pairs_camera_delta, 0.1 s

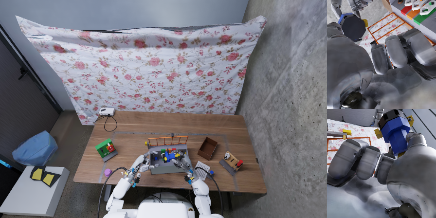R 57 305 1060, -89 -27 -35, 12 61 -78, 33, tips -53 -139 234, -51 -183 235, -22 -137 133, -3 -139 130, 16 -145 125. L -42 327 1063, 97 10 23, -12 -62 78, 74, tips -85 122 221, -86 209 221, -35 144 124, -15 144 123, 4 153 118. Camera 1332, -2 -65 -76

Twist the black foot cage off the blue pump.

R: position x=+0 y=+0 z=+0 grip=-33 index index_x=+0 index_y=+0 index_z=+0 middle middle_x=+0 middle_y=+0 middle_z=+0 | L: position x=+1 y=+1 z=+0 rotation rx=-0.1 ry=+0.1 rz=-0.1 grip=+3 thumb thumb_x=+0 thumb_y=+0 thumb_z=+0 index index_x=+0 index_y=+0 index_z=+0 middle middle_x=+0 middle_y=+0 middle_z=+0
